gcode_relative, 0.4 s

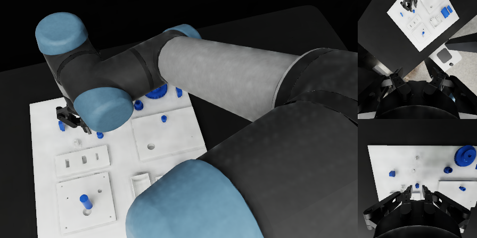R 580 58 56, 0 0 -100, -5 -100 0, 30. L 326 249 324, 1 1 -100, -69 -73 -2, 85. Camera 149 6 757, 48 -16 -86, -30 -95 1

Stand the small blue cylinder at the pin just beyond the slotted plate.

T1 G91 G1 X-0.6 Y0.5 Z-6.2 A0.0 B0.0 C0.0 S30.0
